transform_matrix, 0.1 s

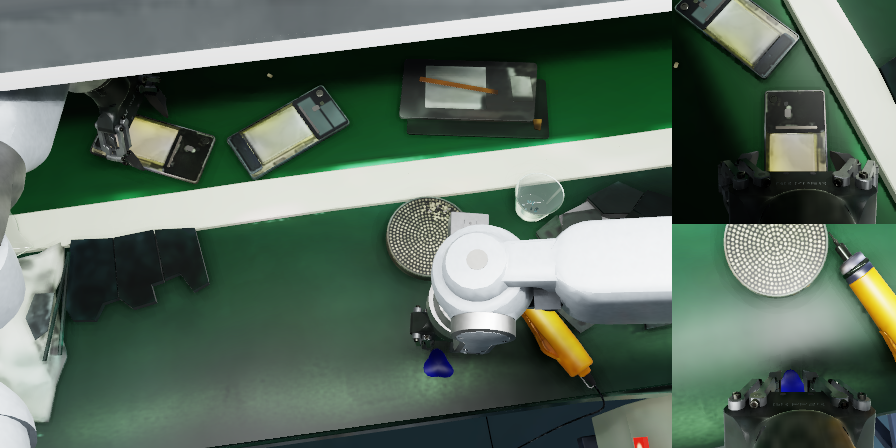R 287 -136 18, 0 0 -100, -22 -98 0, 25. L 632 210 6, -9 -21 -97, -90 43 -1, 87. Camera 92 23 1002, 36 -5 -93, -13 -99 0
right matrix: 0.976 -0.218 -0.003 0.287 -0.218 -0.976 -0.001 -0.136 -0.003 0.002 -1.000 0.018; gripper: 0.025
left matrix: -0.421 -0.902 -0.092 0.632 -0.878 0.431 -0.208 0.210 0.227 -0.006 -0.974 0.006; gripper: 0.087

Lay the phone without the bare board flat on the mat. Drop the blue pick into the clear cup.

right matrix: 0.976 -0.218 -0.002 0.287 -0.218 -0.976 -0.002 -0.136 -0.001 0.002 -1.000 0.015; gripper: 0.024
left matrix: -0.421 -0.902 -0.096 0.631 -0.879 0.431 -0.204 0.210 0.226 -0.001 -0.974 0.003
